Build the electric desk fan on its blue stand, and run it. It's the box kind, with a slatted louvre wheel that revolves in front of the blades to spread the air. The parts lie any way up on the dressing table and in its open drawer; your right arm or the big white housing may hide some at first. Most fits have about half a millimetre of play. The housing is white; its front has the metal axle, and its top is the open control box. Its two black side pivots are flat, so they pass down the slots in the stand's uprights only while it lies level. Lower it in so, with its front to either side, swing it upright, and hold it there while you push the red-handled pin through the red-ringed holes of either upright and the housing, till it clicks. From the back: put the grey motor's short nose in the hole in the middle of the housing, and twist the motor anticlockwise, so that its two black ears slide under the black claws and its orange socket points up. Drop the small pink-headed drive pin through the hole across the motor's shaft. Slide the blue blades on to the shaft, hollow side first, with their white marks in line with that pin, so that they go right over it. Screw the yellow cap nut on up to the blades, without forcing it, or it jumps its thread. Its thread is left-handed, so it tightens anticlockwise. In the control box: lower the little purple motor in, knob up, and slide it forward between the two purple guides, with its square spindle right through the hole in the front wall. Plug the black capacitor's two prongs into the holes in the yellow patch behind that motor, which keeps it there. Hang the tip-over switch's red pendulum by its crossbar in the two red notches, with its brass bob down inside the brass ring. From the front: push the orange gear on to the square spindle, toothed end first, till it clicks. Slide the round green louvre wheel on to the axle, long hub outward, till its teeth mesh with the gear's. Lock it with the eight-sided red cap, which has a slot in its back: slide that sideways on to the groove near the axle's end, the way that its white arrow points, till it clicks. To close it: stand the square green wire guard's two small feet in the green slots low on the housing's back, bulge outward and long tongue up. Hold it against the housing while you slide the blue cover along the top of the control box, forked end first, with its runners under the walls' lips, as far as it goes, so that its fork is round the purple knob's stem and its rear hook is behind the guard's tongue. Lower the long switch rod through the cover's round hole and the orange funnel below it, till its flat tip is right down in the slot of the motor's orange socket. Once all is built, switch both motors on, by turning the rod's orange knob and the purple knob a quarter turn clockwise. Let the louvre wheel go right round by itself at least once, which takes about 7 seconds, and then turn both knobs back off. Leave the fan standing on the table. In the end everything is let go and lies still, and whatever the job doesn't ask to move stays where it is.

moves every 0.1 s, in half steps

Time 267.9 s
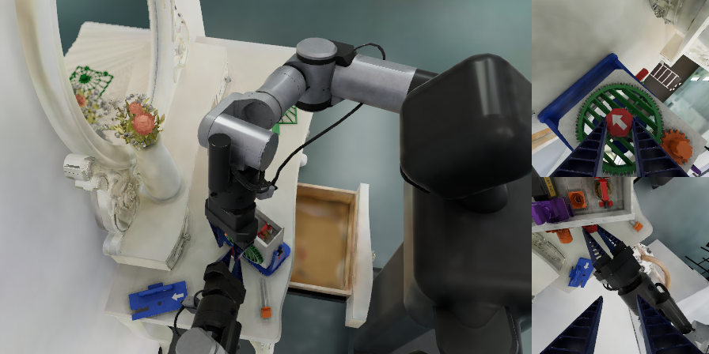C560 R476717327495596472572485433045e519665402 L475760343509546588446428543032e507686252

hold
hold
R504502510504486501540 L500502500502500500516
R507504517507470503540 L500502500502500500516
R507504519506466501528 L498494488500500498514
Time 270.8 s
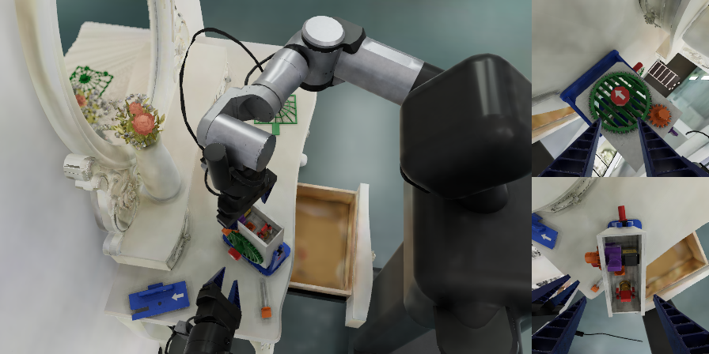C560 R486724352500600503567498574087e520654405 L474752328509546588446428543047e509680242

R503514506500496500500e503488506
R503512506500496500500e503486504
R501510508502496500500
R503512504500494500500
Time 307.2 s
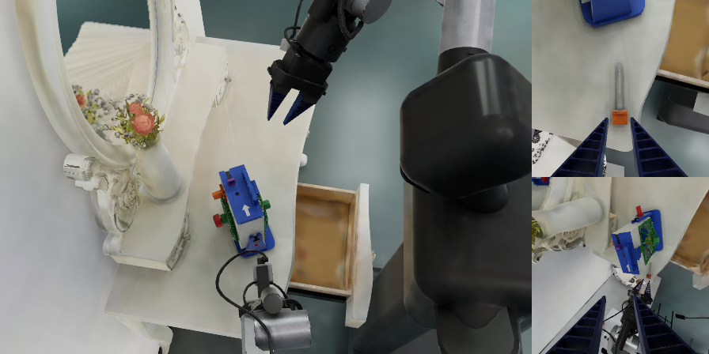C560 R500684387454584472586550508037e588632443 L495772314495591541599501511030e512671233

hold
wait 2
L499514506500500502500
L498530514
L500534514500500502500
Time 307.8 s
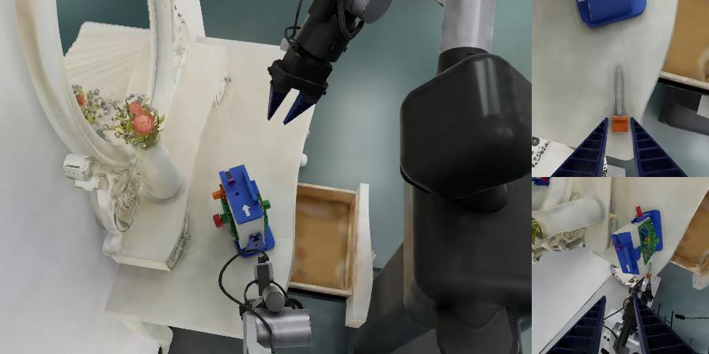C560 R500684387454584472586550508037e588632443 L495775316494591541599502511030e511674235

L498528511
L499522508
L499512504
L498510502
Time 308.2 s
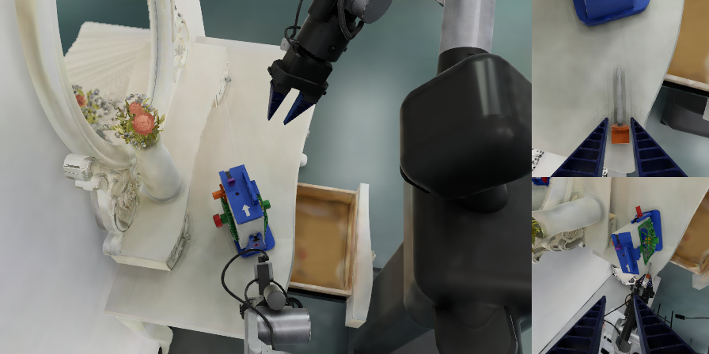C560 R500684387454584472586550508037e588632443 L495779317493591541599503511030e511678237

L499512504
L501514506
L499514506
L499512506
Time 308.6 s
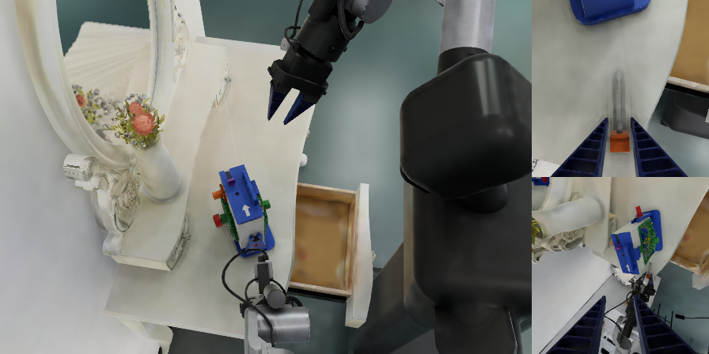C560 R500684387454584472586550508037e588632443 L495782319493591541599503511030e511680239

L498510502
L500504500
hold
hold
hold
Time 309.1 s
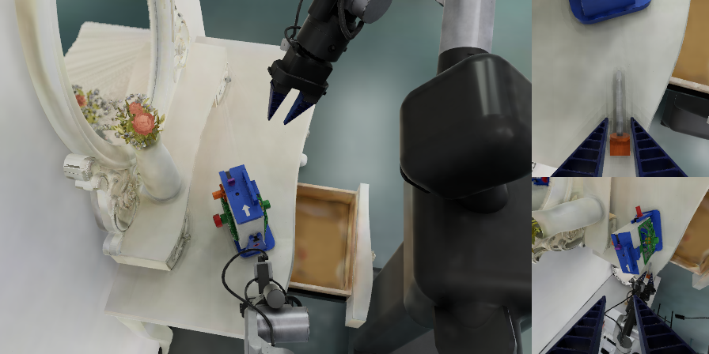C560 R500684387454584472586550508037e588632443 L495783319493591541599503511030e511680239

L500500500500500500470
L500500500500500500470
L500500500500500500484
L500500500500500500493
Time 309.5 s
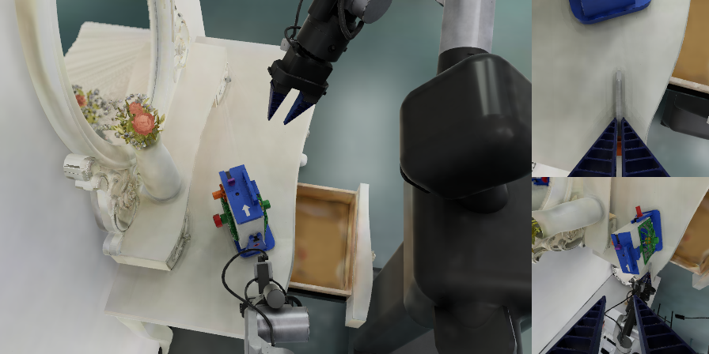C560 R500684387454584472586550508037e589632443 L495783319493591541599503511007e510680239

L500500500500500500494
L500500500500500500494
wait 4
R506504499500488512483 L500480500
R510506500500476522483 L500462500
R516514501498478525490 L494452501499490496494
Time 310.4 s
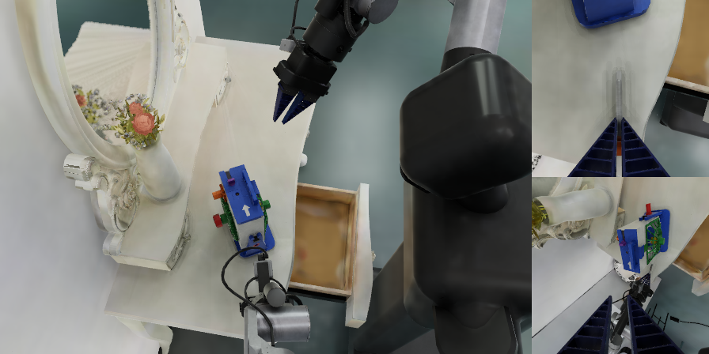C560 R501684387448578466578560518021e596633442 L495778319493591541599502513007e510678238

R516516501496480527500 L492454499496482490494
R518518499496480527500e562530494 L490462500496476488494
R516514497497480529500e554540497 L490470500496470486494
R513510492497480531500 L491474497495470483494
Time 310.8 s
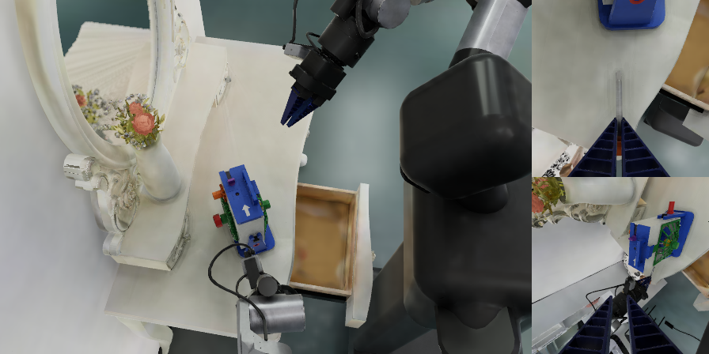C560 R505686386438565456559576529020e609638440 L494772318496593537594492532007e509673238

R513512494497482531500 L490472500496470485494
R513514492499480531500 L486472498496468485494
R509514493500480528500 L490474500496468485494
R506512489500480528500 L488474498496468485494e498500502
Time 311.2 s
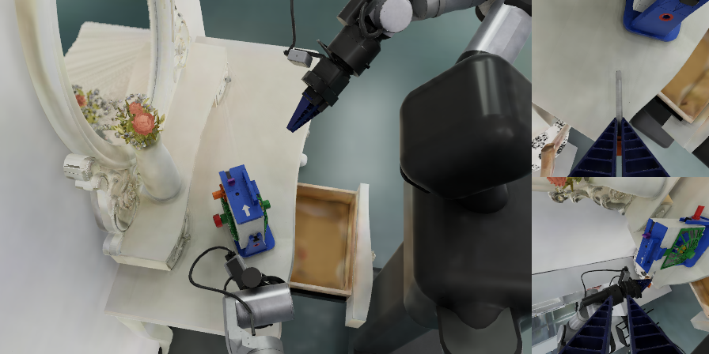C560 R507688384433550445534586537020e616646439 L492766317499595532582482554007e508671240

R504512487501480530500 L492474499496470485494e498500502
R502512486502480528500 L489476498496468485494
R497510484504480526500 L490474500496470485494
R495510481506476527500 L488474500496468485494
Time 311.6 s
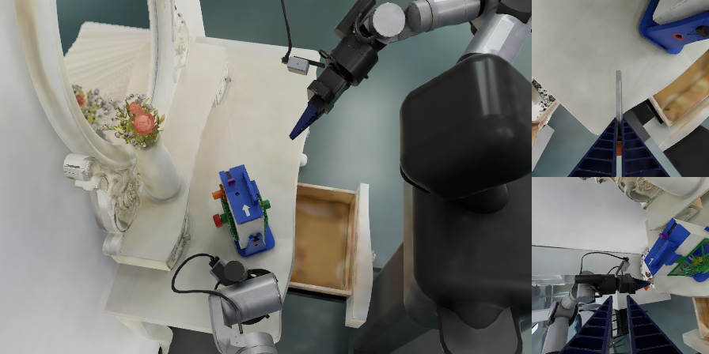C560 R507690381433537436508589544020e616656441 L491761317504596529564475572007e507670241

R495512479506474525500e476552514 L490474500497468482494
R492512477506474523500 L489474498495468483494
R488510478508474525500 L488474498496468485494
R488510476510474523500 L490474500496470485494
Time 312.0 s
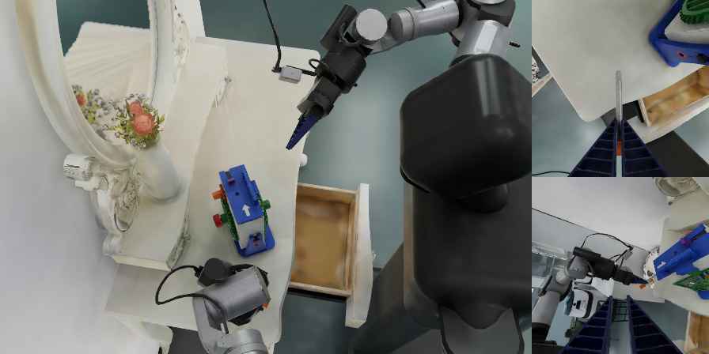C560 R506693375441530425481586548020e609665444 L489757316510596528541471586007e506668242

R488512476510474523500 L489476498496470485494
R488512476512474522500 L488474500496470486494
R488512476512474522500 L489476498496470485494
R488512476514474522500 L490476500496472485494e498502502
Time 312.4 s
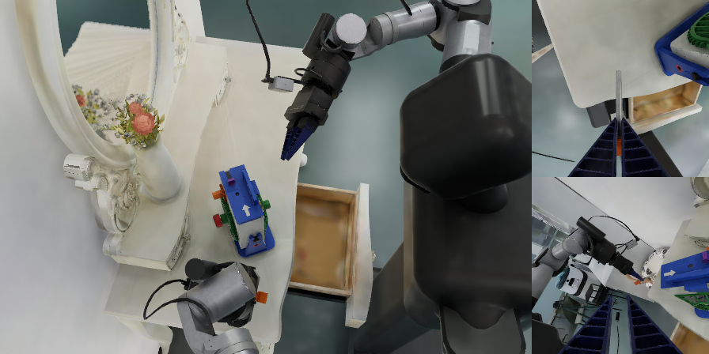C560 R504695370452527416457576549020e598668447 L488752315515595527517471594007e506667243

R488514476516474522500 L489478498496472486494
R490514477516474522500 L494478499498472486494
R491512479516476522500 L493480497498474486494
R491512481518478523500 L489478498496476486494
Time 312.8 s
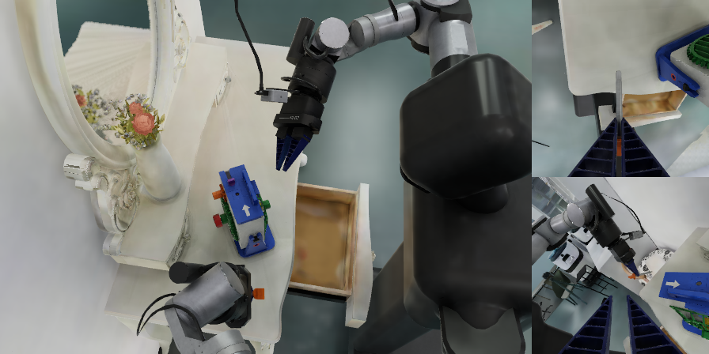C560 R503697365464530412436561547020e588670448 L487748315520594528495473596007e506667243

R493512481518478525500e459520498 L489478498496476486494
R495512479520478523500e459520496 L492478501498476488494
R493512479520478523500 L494480499496476488494
R493510481520478525500 L491480497496478488494
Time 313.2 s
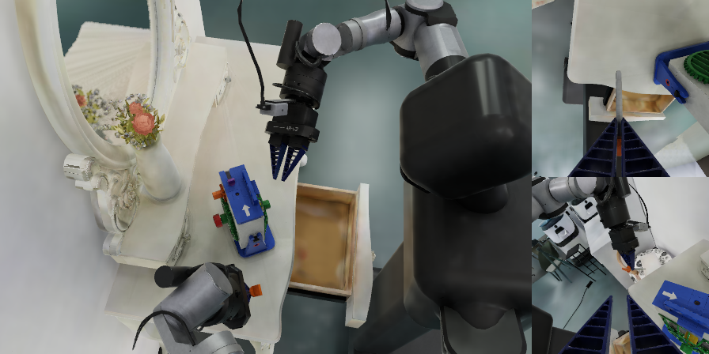C560 R502700360473538412419541542020e580673447 L486744314524593529476477594007e505666244

R495512481520478525500 L491480497498478490494
R495510479520480525500 L494482499498478490494
R495510479520480523500 L493482497496480490494
R496510476522480523500 L492482499496482490494
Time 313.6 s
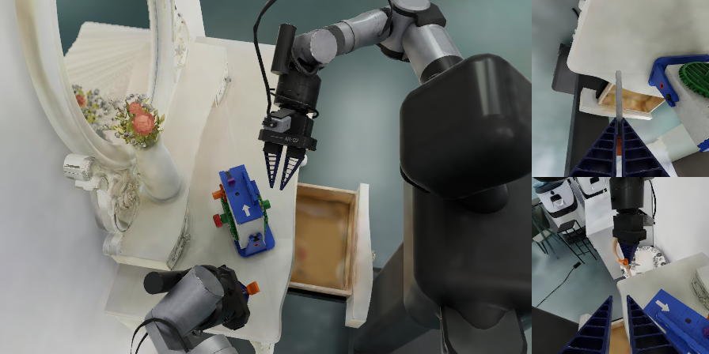C560 R501702356478545414409522535020e573673446 L485741314526592531461481590007e505665244

R496510474522480525500 L492484499498482490494
R498510472522480525500 L494484501498482490494
R496510472522480525500 L496484499496482490494
R496508472522480525500 L494484499499484492494
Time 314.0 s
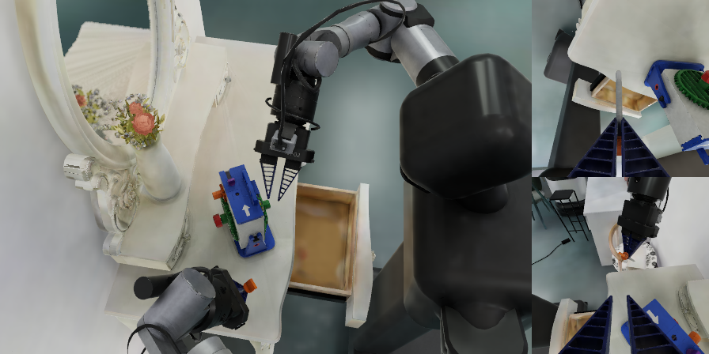C560 R499704351480556419403499523020e565672445 L484738314529590532448486584007e505664244

R494506473522480525500 L494486499499484492494
R493506471522480523500 L496486499497484492494
R493506469522480523500e452506479 L496486499499486494494
R493506467522480525500e452506475 L496488499499488494494e502506498
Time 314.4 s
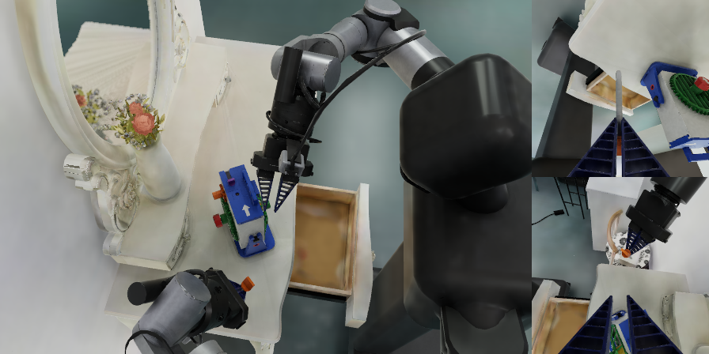C560 R497706345480566428403476505020e554672440 L483736314530589535438491578007e505663243

R493506467522480525500 L494490499499488492494e500508500
R493506467522480523500 L496490501499490494494
R493506467524480523500 L498490498499490494494
R491506467524480523500 L498490498499490494494
